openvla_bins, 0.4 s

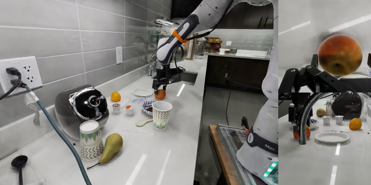R 143 1 917, -3 92 39, -71 26 -66, 88. Camera 401, 3 -92 -40

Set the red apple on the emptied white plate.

128 136 132 128 128 128 255
